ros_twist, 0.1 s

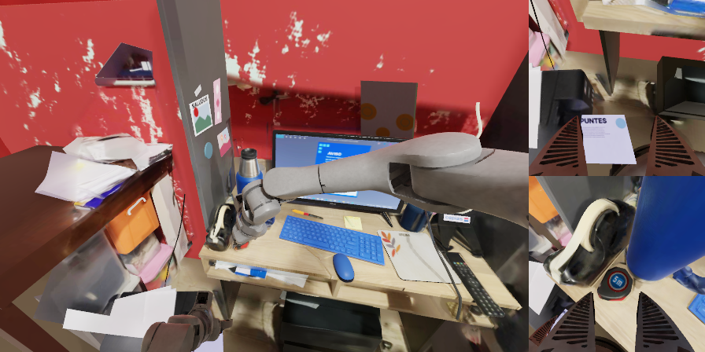R 576 110 49, 41 21 -89, 46 -89 1, 74. L 421 219 -203, 47 -1 -88, -2 -100 0, 119. Base. Camera 48 25 657, 85 1 -53, 1 -100 -1

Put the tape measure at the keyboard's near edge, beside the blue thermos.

right_twist: {linear: {x: 0.000, y: 0.015, z: -0.016}, angular: {x: 0.01, y: 0.02, z: -0.06}}
right_gripper: {position: 0.075}
left_twist: {linear: {x: 0.000, y: 0.000, z: 0.000}, angular: {x: 0.00, y: 0.00, z: 0.00}}
left_gripper: {position: 0.119}
cmd_vel: {linear: {x: 0.000, y: 0.000}, angular: {z: 0.00}}
